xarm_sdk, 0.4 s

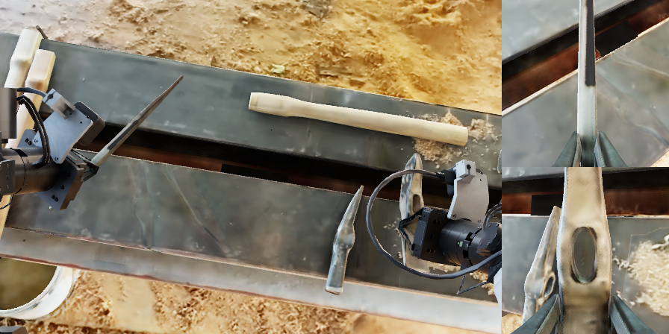R 274 -267 97, 40 32 -86, 9 -95 -31, 32. L 286 213 93, 45 -41 -79, -51 -84 15, 12. Camera 0 2 862, 39 -2 -92, 14 -99 9
right.set_servo_cartesian([274.2, -267.0, 96.5, -160.0, -23.7, -3.0])
right.set_gripper_position(279)
left.set_servo_cartesian([286.4, 213.2, 92.9, 169.6, -36.6, -25.1])
left.set_gripper_position(100)

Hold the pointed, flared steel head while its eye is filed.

right.set_servo_cartesian([256.0, -305.6, 66.0, -175.7, -24.0, 5.6])
right.set_gripper_position(0)
left.set_servo_cartesian([283.4, 249.7, 86.8, 178.8, -32.8, -8.1])
left.set_gripper_position(0)
